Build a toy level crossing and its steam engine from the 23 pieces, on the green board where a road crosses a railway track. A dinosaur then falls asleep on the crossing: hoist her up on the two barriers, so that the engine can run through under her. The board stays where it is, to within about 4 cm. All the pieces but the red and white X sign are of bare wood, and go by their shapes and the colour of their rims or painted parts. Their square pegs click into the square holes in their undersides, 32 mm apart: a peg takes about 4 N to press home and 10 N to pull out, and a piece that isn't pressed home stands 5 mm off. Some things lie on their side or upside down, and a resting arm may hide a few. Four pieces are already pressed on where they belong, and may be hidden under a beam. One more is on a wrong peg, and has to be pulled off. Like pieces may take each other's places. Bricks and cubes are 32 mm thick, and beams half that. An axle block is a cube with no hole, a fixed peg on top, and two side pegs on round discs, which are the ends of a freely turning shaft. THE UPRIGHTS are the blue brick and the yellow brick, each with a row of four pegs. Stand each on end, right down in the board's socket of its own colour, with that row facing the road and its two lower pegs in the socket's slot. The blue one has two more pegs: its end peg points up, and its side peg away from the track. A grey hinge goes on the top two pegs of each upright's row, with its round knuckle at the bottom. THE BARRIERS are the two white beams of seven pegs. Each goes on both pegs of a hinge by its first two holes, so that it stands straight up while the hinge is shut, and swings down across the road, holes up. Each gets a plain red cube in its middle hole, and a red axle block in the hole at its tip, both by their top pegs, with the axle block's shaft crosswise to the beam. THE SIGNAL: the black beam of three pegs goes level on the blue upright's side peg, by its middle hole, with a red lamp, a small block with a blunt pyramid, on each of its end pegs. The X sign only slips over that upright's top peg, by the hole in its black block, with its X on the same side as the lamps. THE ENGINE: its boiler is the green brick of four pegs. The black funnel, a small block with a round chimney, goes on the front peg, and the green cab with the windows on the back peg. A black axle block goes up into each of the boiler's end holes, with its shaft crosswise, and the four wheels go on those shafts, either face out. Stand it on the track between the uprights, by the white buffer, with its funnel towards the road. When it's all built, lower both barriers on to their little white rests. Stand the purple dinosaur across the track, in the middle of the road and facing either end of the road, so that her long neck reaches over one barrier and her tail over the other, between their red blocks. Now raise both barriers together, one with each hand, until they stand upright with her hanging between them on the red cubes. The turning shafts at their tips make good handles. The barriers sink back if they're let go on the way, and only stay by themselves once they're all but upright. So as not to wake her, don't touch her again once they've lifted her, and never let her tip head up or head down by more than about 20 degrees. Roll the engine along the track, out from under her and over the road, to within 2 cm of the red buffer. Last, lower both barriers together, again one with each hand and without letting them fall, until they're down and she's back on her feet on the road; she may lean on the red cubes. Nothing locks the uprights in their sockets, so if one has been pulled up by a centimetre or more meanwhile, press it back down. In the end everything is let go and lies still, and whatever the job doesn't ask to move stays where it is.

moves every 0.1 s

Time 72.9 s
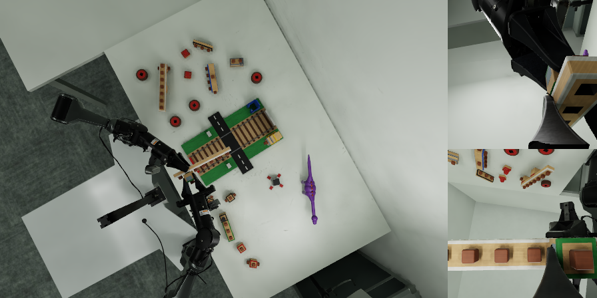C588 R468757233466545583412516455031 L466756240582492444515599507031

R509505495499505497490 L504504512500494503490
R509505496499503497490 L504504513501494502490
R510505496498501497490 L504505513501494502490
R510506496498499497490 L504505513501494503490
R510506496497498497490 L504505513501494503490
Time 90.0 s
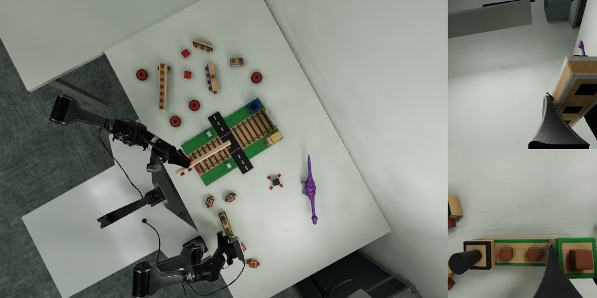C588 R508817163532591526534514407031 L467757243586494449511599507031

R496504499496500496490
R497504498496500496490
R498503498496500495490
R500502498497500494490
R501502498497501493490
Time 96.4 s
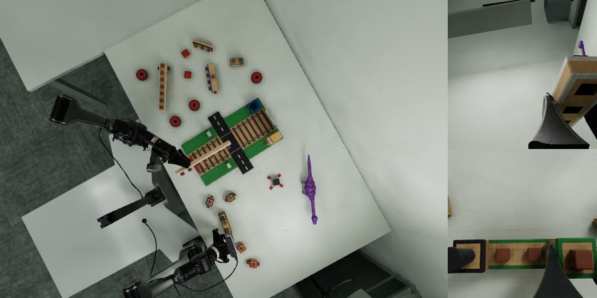C588 R507819163547586518535501406031 L467757243586494449511599507031

R495512498498499503490
R493513497498500503490
R492515496498500504490
R492514496499500503490
R492513496499500501490
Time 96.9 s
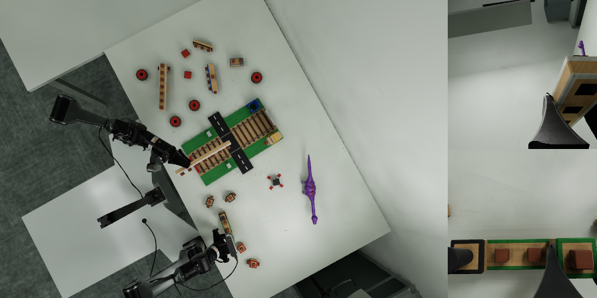C588 R507819163548586518535500406031 L467757243586494449511599507031

R491512496499500500490
R491512496500500499490
R491513496
R491513497498499503490
R492513497497499506490
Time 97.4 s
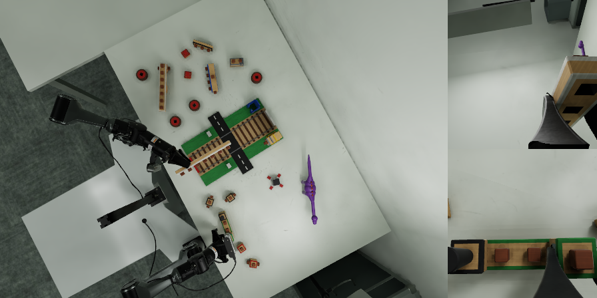C588 R507819163551584519535501406031 L467757243586494449511599507031

R492513497497500508490
R492513497496500510490
R492513497496499510490
R492513497495499511490
R491513497495499511490
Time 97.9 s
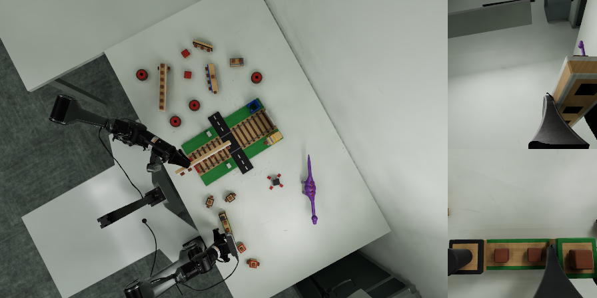C588 R507820163546587517536500407031 L467757243586494449511599507031

R492511497496500509490
R491511496497500508490
R491511496498500505490
R490511496499500503490
R490511496500501501490
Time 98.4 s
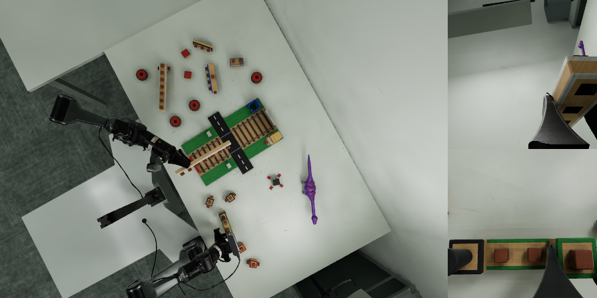C588 R507820163544588517536500407031 L467757243586494449511599507031

R490511496500501500490
R490511496
R491511496
R491511496499500503490
R491511496499500503490
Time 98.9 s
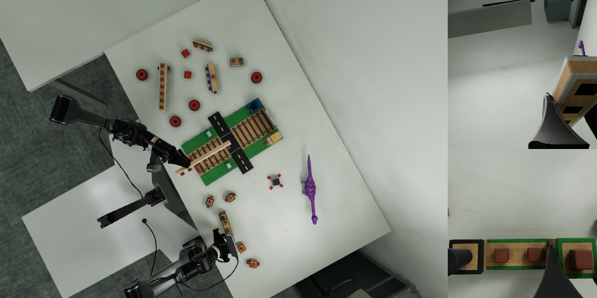C588 R507820163547587518535500406031 L467757243586494449511599507031

R491511496498500503490
R492511497498500504490
R492511496498501504490
R492511496498500504490
R492511496499500504490
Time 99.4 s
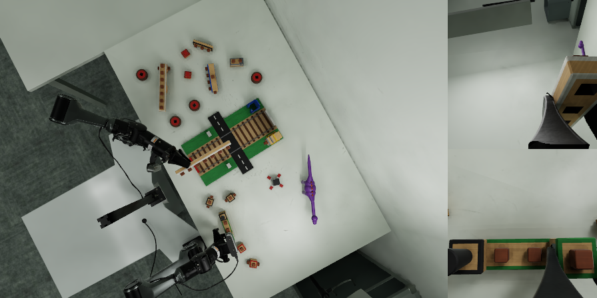C588 R507820163547586518535500406031 L467757243586494449511599507031

R492511497498500504490
R492511497498500504490
R492511496498501504490
R492511496498500504490
R494506497499500503490
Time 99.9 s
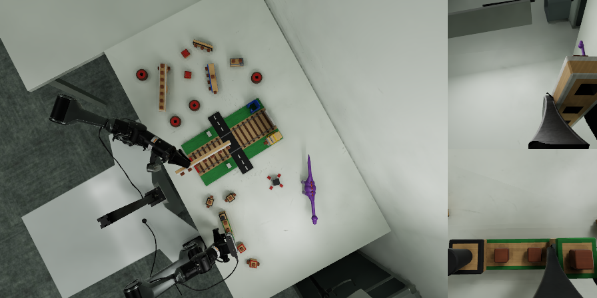C588 R507820163547586518535500406031 L467757243586494449511599507031

R495500497499500502490
R497495498499500501490
R500491499500501500490
R502491500
R504492500
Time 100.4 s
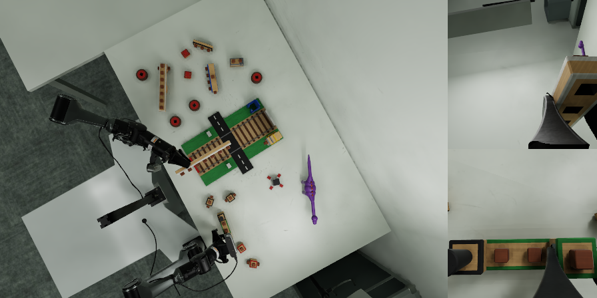C588 R506819163545588517535500406031 L467757243586494449511599507031

R505493501
R505494501
R505494501
R505494501
R504495501
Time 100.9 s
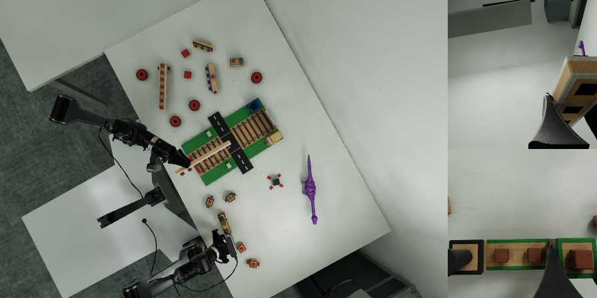C588 R506818163546587517535500406031 L467757243586494449511599507031

R502497500
hold
hold
hold
hold
R500502501
